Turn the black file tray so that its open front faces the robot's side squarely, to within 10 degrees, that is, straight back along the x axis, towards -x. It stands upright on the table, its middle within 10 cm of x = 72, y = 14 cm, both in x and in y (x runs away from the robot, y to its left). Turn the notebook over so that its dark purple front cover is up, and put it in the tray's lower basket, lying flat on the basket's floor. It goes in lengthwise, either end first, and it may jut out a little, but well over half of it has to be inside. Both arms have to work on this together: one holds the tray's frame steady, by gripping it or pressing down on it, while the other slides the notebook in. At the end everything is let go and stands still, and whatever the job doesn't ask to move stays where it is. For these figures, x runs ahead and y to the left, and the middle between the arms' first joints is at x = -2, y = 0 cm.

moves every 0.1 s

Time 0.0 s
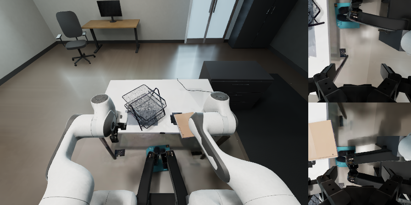C547 R570678342502600501504501400085e572616222 L443678343499600503504503400085e448616221

R504511503500494494500 L504497511501498500500
R507522506499488488500 L508493522502495501500
R512540511498479478500 L515490540504491501500
R513555515497472472500 L520489555504488502500
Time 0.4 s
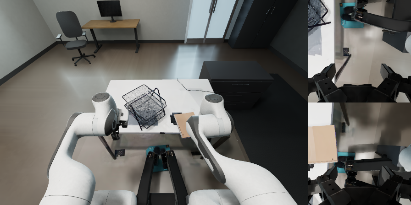C547 R573682344514599503516500401085e572615223 L445674348497600508509509401085e449615223

R512564517496468468500 L524491566503487501500
R511567518495466467500 L525494571502487501500
R511565517495466466500 L524497574501487500500
R510562517494465467500 L523498574501487500500
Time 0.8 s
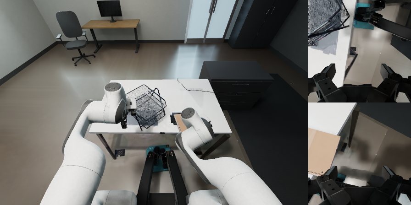C547 R577700350546588511545487412085e569612230 L452671366494599514520515403085e450609237

R508559517494466467500 L521498574501488500500
R508557517495467467500 L521498573502488501500
R506555517496468467500 L520499573503488502500
R504555516496469468500 L519499573503487502500
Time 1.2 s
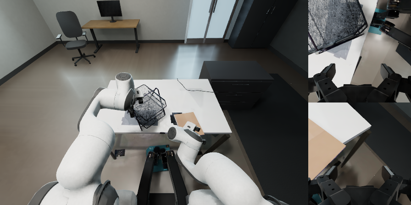C547 R580714356569566530565463433085e564609240 L460670385492598517530518406085e451606255

R501555516495469469500 L519501573503487502500
R498554516495470470500 L519502573503487502500
R495553516495470470500 L519504574504487503500
R494551515495470470500 L520505575504487503500
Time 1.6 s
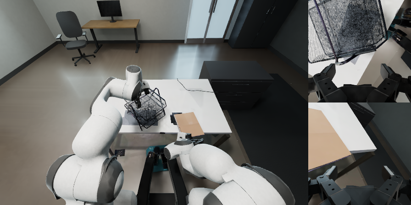C547 R580726361574541553566438457085e561607260 L466670404488597520541523412085e451608273

R491549515495470470500 L521508575504487502500
R489548514495470470500 L523509575505487502500
R487546513496470470500 L522511568504487502500
R485545511496469470500 L521512561504487502500
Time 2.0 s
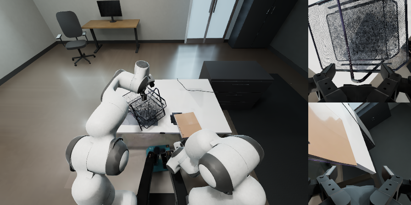C547 R578736366563519575550416479085e564611287 L472671424484596525550529419085e452613291

R482542509496469470500 L517512550503488502500
R481539506496469469500 L514511541502489502500
R481532504496472470500 L509509532502491502500
R482526502497474472500 L506508526501492502500
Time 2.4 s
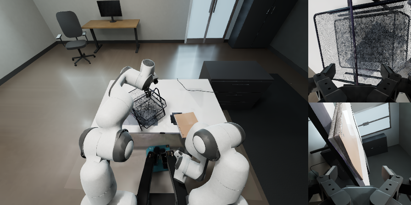C547 R574746370540505591526404494085e567623310 L476675435481595526557532424085e453619303

R483518501497478477500 L503506519501493502500
R484512500498481480500 L501505514501494502500
R486507499499485484500e481513511 L500504509500495503500
R487504498500487486500e477509506 L499503506500496503500
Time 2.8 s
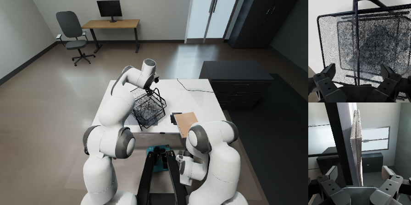C547 R571750371524501597509400499085e565629317 L477675438481594527559533427085e454622306

R488503496500490489500 L499503504499497503500
R488503496500492492500 L499503504499497502500
R492503495499494494500 L499503504499497502500
R495504495499496496500e491504502 L499504504499498502500
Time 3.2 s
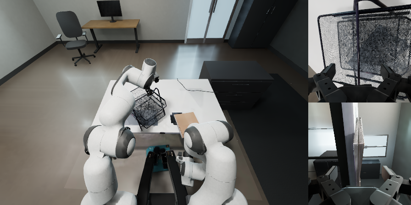C547 R569749372519500598502400500085e560630317 L477675439480594527560533427085e454622307

R498503495500497497500e492504503 L499504504499498502500
R497503495500498498500 L499505503499498502500
R496504494 L499504503499498502500
R497504494 L499504503499498502500
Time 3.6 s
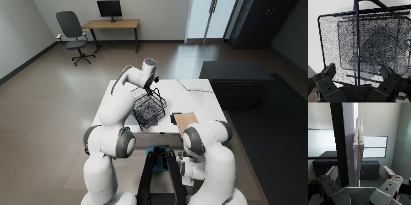C547 R568749372518500598501400500085e559630317 L477675439480594527560533427085e455622307

R499504494 L499504503499498502500
R499504494 L499504503499498502500
R499504494 L499504503499498502500
R499504494 L499504504
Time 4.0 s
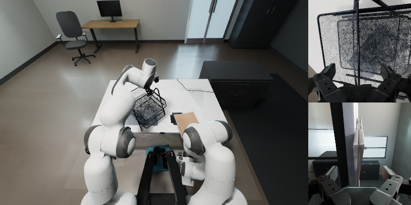C547 R568749372517500598501400500085e559630317 L477675439479594526560533427085e455622307

R499504494 L500503503
R499504494 L500502502
R499503495
R500502496
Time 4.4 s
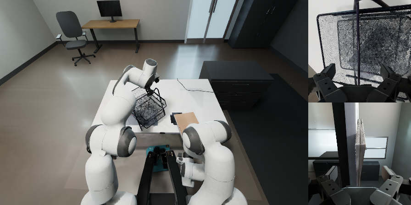C547 R568750370517500599500400500085e559631317 L477676439479594526560533427085e455623308

R500501498
hold
hold
hold
hold
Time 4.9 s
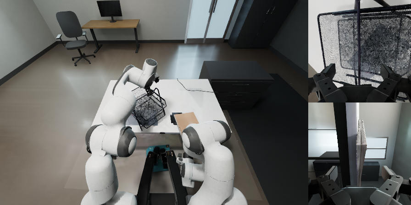C547 R568750370516500599500400500085e559631318 L477676439478594526560534428085e455623309

R502499509500500500476 L494512503500500500471
R504499518500500500476 L488524506500501500471
R504500527500500500464 L485538510500501500460
R503500535499499500479e494496494 L485548513501501500469
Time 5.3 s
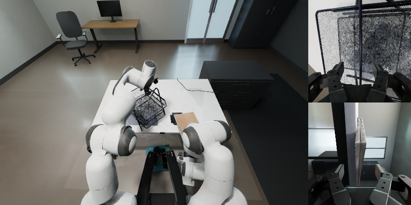C547 R570750373517499599500400499056e558631318 L474682441477594525561534428049e455624310

R502501536499499500486e491495493 L487548512501502499481
R500500533 L490542510501502499493
R496499526 L492530506
R497500520 L494519504
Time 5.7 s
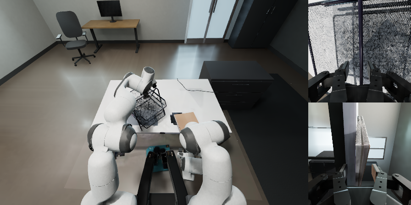C547 R570750381517498599498400498047e556631317 L471694444477594524560533427036e454627313

R498500514498499502500e492496493 L496510502
R499501511e489496492 L497504500
R498500509498499502460 L497503500502501499464
R497500507499500502460 L497503499502501499464
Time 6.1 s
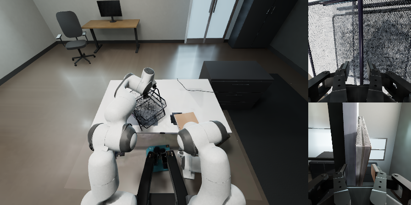C547 R571750382516499599498400499046e553631316 L471695445477594524560533427034e454628314

R498500507499500503460 L497503499502500499466
R500500506499501503469e496497495 L497503499502500498482
R501500506499501502483e497497495 L497502499502501499492
R501501506498502501485 L497502499502501499492
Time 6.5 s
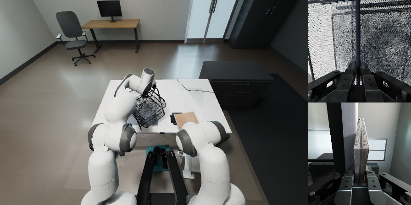C547 R570750383515499599499400499015e552631316 L471696445477594524560534428008e454628314

R501500506498502501485 L497502499502501499492
R501500506499502501485 L497502499
R495488503498504498490 L497494499
R489476500498506495490 L497486499
